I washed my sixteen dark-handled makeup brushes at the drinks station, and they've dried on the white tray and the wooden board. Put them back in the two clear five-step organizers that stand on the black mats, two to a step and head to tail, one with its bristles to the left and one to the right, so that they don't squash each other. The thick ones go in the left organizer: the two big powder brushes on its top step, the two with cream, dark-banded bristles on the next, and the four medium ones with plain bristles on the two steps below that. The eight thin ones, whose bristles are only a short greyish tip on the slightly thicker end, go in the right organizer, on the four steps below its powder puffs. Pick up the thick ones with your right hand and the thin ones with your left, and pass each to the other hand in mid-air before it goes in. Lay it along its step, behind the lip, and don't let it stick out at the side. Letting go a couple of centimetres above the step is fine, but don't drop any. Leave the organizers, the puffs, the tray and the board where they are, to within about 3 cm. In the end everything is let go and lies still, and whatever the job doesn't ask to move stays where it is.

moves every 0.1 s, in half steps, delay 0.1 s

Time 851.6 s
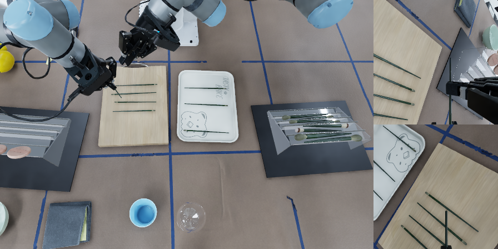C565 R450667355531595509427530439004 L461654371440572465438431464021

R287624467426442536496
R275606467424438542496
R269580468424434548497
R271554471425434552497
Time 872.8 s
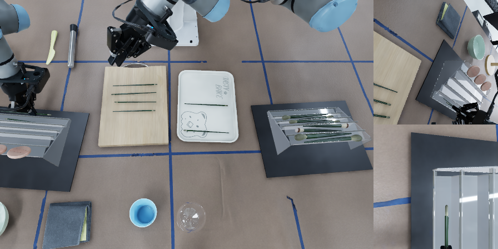C565 R382690342498597474495474404004 L459637357440572465438431463022

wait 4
L506510498502498498500
L526538497512490495500
L558578497527478487500
L598626495541462480500
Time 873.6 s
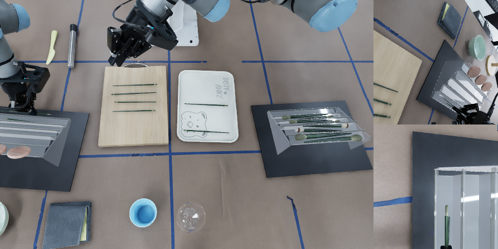C565 R382690343498597474495474404004 L459638357441573465438432461022

L643668493556446471500
L682698497566430465500
L652660500554442471500
L676666505556430467500
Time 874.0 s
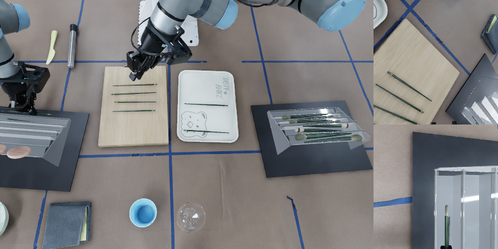C565 R382690343498597474495474404004 L474656357456585472442449437022

L698666512556422463500
L662630512544436470500
L681632519546426466500
L689624523544422464500
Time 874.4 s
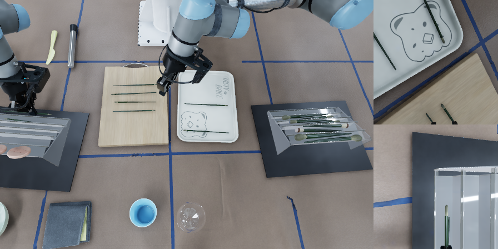C565 R382690343498597474495474404004 L494675358475595482459473413022

L693620528542420462500
L681604529538424464500
L645578525527440471500
L599550517519460481500
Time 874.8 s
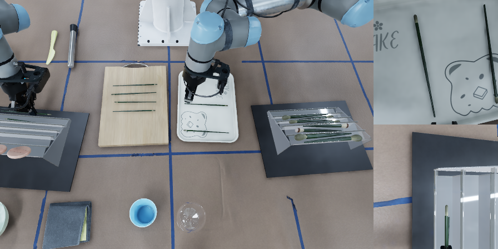C565 R382690343498597474495474404004 L516689361493600494486493401022

L560530509511476489500
L534516504506488494500
L518508501502494496500
L512504499
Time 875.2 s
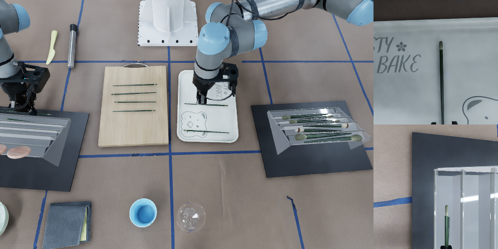C565 R382690343498597474495474404004 L524693363499600500498500400022

L508502498
L506502498
L504500498
hold
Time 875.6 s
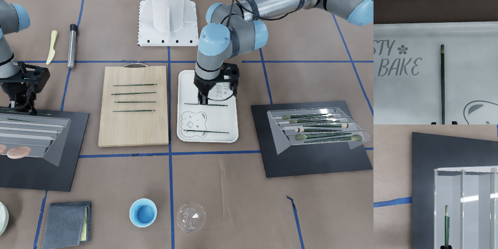C565 R382690343498597474495474404004 L525694363500600500499500400022

hold
hold
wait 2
R500510498 L502510500500500500493
R500520498 L508522500500500500493
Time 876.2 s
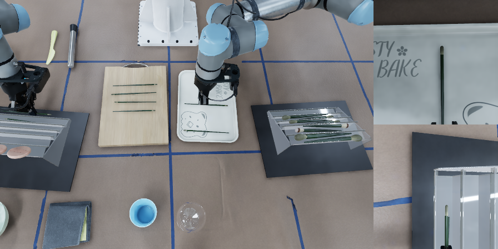C565 R382690343498597474495474404004 L526694363500600500499500400022

R500522498 L510524500500500500493
R502526498 L514532501
R502528498 L514534501
R502526498 L512532503
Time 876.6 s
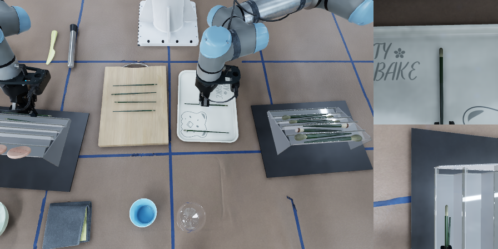C565 R381692342498597474495474404004 L527696362500600500499500400015

R504524498 L510528502
R504520498 L508522502
R504514498 L506516502
R504508498 L504512502
